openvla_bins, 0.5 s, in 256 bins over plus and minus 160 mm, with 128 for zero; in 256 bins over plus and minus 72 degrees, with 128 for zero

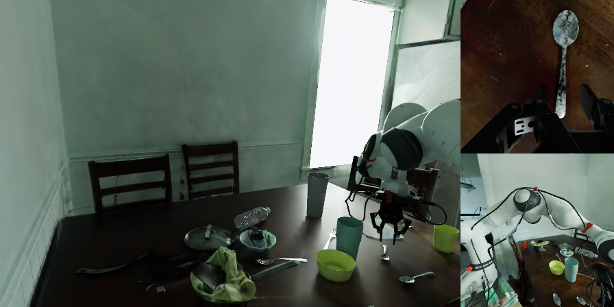R 589 324 1063, -17 98 -9, -89 -12 44, 40. Camera 573, 2 -98 -22

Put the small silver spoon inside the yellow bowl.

128 128 128 128 127 128 116
